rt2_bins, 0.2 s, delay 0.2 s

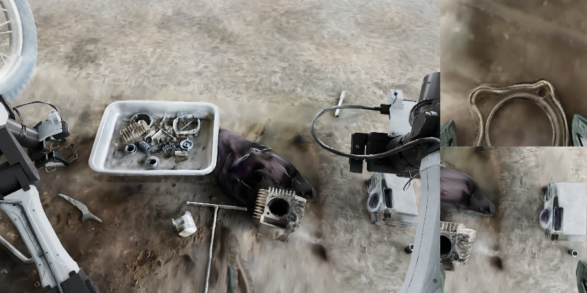R 272 -299 304, 44 0 -90, -1 -100 -1, 98. L 416 484 14, 23 -47 -85, -90 -44 0, 88. Camera -100 -39 830, 58 6 -81, 11 -99 0

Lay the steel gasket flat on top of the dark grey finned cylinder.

0 128 128 128 128 128 128 0 128 128 128 128 128 128 48
